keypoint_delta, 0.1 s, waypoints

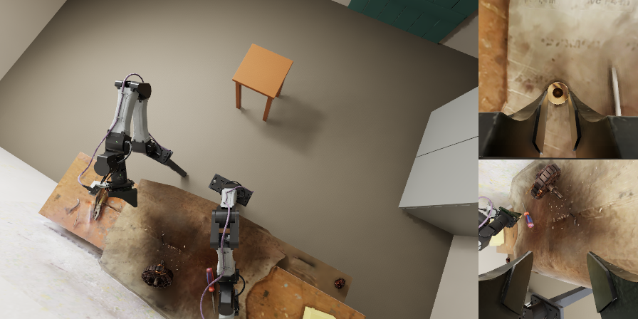R -442 999 62, 1 42 -91, -58 74 34, 69. L -41 1179 -371, 5 65 -76, -100 0 -6, 26. Camera 1278, 0 97 23, 100 0 0

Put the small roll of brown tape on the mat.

R501501498501500498495505503 L501501494531494498479494496
